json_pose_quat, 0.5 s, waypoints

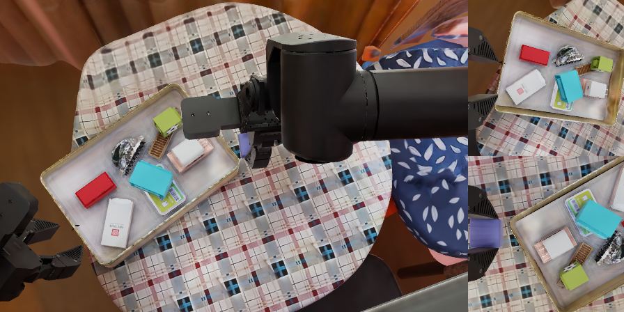R 378 -59 103, 3 11 -99, 98 -19 1, 38. L 320 269 136, 17 -30 -94, -87 -50 0, 44. Camera 155 52 970, 24 -8 -97, -34 -94 0
{"right": {"position": [0.378, -0.059, 0.103], "rotation": [0.034, -0.771, -0.634, -0.049], "gripper": 0.038}, "left": {"position": [0.320, 0.269, 0.136], "rotation": [0.088, 0.852, -0.493, 0.151], "gripper": 0.044}}

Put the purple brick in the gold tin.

{"right": {"position": [0.375, -0.046, 0.110], "rotation": [0.037, -0.792, -0.607, -0.050], "gripper": 0.000}, "left": {"position": [0.319, 0.269, 0.136]}}
